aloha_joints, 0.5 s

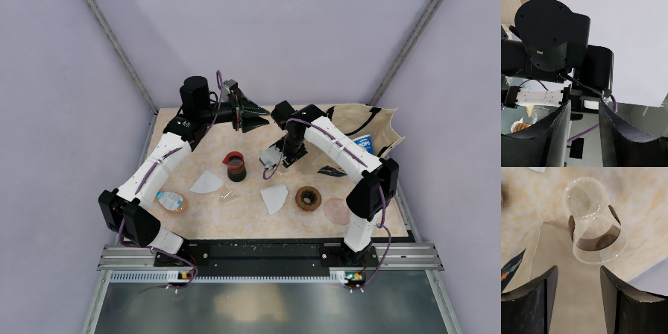R joints 35 107 106 -78 -2 -94, 342 -106 177, 12 13 -99, 77 61 17, 45. L joints -24 89 88 -8 53 -85, 315 0 406, 23 -97 -9, 7 -8 99, 29. Camera -106 20 854, 50 3 -87, 1 -100 -3
[-0.426, 1.550, 1.542, -0.148, 0.918, -1.484, 0.34, 0.604, 1.876, 1.850, -1.359, -0.028, -1.633, 0.52]

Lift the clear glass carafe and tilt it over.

[-0.426, 1.550, 1.542, -0.148, 0.918, -1.484, 0.35, 0.604, 1.876, 1.830, -1.357, 0.003, -1.632, 0.53]
